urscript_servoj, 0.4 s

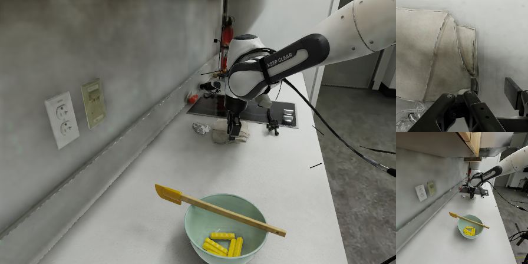R joints -12 60 1 -62 -7 130 -49, 788 -174 47, 11 -11 -99, -66 73 -16, 35. Camera 370 541 483, 55 -69 -46, -78 -63 2
servoj([-0.2033, 1.0508, 0.0095, -1.0781, -0.1225, 2.2720, -0.8575])
rq_move(145)

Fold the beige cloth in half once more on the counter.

servoj([-0.2141, 1.0670, 0.0217, -1.0404, -0.1356, 2.2465, -0.8670])
